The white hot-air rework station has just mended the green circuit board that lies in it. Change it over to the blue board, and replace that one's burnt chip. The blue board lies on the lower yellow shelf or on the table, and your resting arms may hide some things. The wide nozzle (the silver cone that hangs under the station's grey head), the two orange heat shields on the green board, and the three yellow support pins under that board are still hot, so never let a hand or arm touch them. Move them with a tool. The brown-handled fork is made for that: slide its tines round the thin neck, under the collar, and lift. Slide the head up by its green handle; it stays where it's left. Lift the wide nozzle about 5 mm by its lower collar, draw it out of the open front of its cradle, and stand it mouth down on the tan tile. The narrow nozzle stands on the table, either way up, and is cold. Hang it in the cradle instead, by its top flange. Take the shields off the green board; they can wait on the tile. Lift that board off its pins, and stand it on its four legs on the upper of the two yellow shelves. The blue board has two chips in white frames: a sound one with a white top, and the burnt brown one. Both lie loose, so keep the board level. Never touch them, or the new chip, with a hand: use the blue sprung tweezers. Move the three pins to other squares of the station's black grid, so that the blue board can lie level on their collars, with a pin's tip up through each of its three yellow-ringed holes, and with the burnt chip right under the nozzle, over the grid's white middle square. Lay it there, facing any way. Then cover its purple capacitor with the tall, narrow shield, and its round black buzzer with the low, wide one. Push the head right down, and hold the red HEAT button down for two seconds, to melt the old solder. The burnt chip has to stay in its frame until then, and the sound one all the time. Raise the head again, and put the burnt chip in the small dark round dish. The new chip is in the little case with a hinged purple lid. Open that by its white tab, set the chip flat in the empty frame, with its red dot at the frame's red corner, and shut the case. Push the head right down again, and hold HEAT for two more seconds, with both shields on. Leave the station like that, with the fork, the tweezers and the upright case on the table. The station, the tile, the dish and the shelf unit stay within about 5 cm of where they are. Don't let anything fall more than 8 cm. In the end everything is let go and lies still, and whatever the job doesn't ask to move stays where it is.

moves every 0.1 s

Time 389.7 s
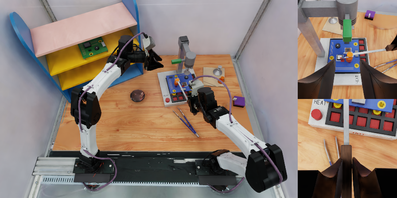C558 R548712371474562574594500533016 L513669407597517515516499401041

R500515499494500498490
R500513499495500498490
R500511499496500499490
R501507499
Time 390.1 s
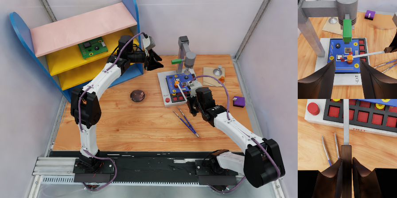C558 R548716371475566571594500533016 L513669407597517515516499401041

R500504499
R500503499
R500502499
R500502499
R500502499
R500502499
R500502499
R500502499
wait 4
R501502497
R502503494
R502503494
R502503494
R502503494
R502503494
R502503495
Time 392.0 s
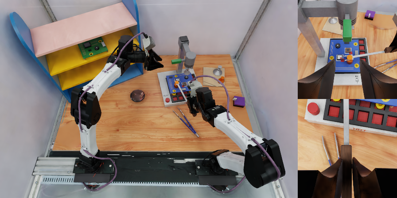C558 R548715371475566571594500533016 L513669407597517515516499401041

R502505495
R502506496
R501504498
R501502499
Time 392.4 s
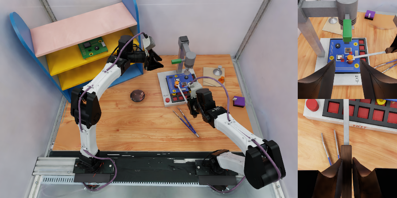C558 R549717370475567570594500533016 L513669407597517515516499401041

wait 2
R502500498
R502501495
R503501492501500500490
R504502491
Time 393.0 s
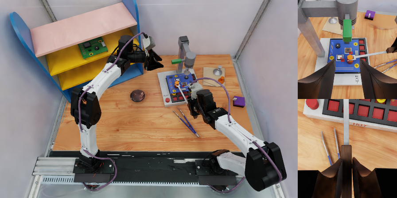C558 R549717368475566571594500533016 L513669407597517515516499401041

R503502492501500500490
R502502494
R501502496
R501502498
